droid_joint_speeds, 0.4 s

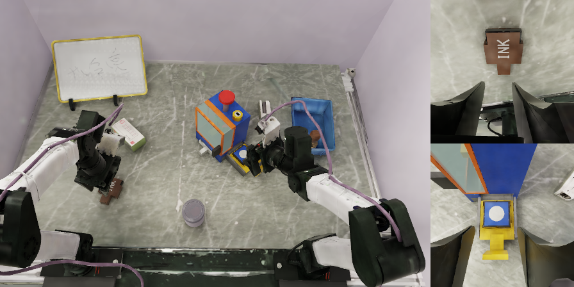R joints 16 73 27 14 -21 -12, 306 -158 90, 66 57 -49, 65 -76 0, 66. L joints -7 77 47 -54 0 10, 196 284 67, 13 -4 -99, -29 -96 0, 42. Camera -175 -14 938, 52 -3 -86, 1 -100 4

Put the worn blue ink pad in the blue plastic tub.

[0.00, 0.01, 0.00, 0.00, 0.00, 0.00, 0.27, 0.00, 0.00, 0.00, 0.00, 0.00, 0.00, 0.54]
